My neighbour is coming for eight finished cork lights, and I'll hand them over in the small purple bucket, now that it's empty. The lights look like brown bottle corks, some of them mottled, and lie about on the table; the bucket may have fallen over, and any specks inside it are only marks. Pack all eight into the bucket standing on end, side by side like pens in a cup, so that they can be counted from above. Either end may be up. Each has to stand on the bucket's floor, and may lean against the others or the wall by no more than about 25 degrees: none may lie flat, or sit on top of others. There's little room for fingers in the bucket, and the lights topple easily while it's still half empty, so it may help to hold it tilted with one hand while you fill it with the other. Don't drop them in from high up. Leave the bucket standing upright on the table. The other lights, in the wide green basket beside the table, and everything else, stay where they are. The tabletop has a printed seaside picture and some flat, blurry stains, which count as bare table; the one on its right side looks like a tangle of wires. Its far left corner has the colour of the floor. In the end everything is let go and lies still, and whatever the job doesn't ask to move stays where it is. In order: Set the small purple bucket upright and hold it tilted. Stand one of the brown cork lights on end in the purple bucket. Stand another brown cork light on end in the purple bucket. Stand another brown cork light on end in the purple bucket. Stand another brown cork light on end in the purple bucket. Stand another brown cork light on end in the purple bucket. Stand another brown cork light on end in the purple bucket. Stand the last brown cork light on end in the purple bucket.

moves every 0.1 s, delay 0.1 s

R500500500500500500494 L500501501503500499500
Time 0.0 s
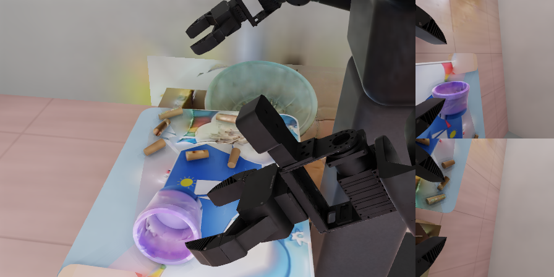C536 R483607490418557488485500599095e610564463 L492611347422559520528504596095e617541317

R500500500500500500494 L499502502507500498500
R500500500500500500490e506494515 L498505501512500496492e491501483
R500500500500500500492e508492520 L498506500515500495492e488502477
R502502500501499499489 L496507499518500495487
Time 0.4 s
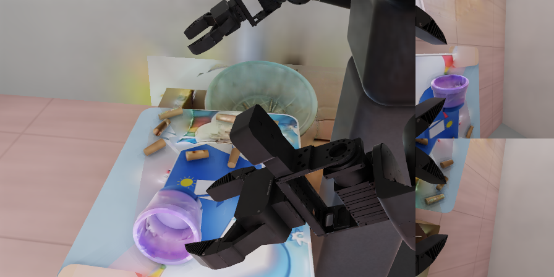C536 R482606491418556488486500599088e610563465 L492612349425559529528489595092e615542314

R500500499500500500492 L496507502521500494490
R500500499499500500490e506492518 L495508500521499494487e486508486
R500500500500500500493e507490522 L495508500522499493491e483507482
R501502501501500499490 L497509500522500493488
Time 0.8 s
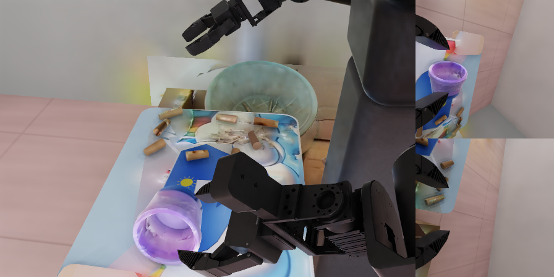C536 R482606490418556488485500599077e612562469 L490614351430553548526456586078e610545309

R500501498499500500492 L496509500522500493492
R500500500499500500489e504493515 L496509500522500493488
R500500501500500500492e505491518 L495508500522500494492
R501501501501500500489 L495508500522499493488e478512491
